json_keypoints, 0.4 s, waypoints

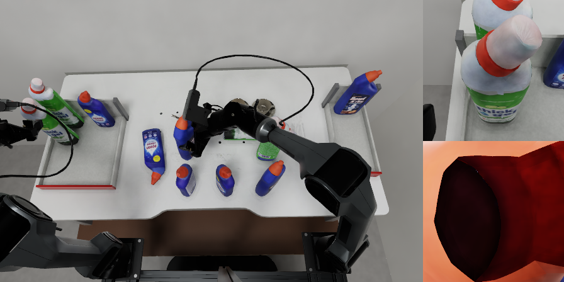R 329 96 170, 16 69 -70, 98 -21 1, 86. L 335 545 254, 71 1 -70, -1 -100 -3, 91. Camera -11 7 862, 41 2 -91, -2 -100 -3
{"right": {"points": [310.5, 13.1, 254.8, 277.7, 107.3, 169.8, 380.8, 85.2, 170.9]}, "left": {"points": [249.5, 543.7, 338.1, 334.4, 489.7, 252.5, 335.8, 600.3, 255.7]}}

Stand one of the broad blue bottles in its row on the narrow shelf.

{"right": {"points": [343.2, -87.5, 306.2, 343.4, 6.6, 225.0, 402.6, -19.8, 220.5]}, "left": {"points": [241.8, 497.5, 340.2, 294.3, 453.0, 225.1, 327.6, 562.6, 260.3]}}
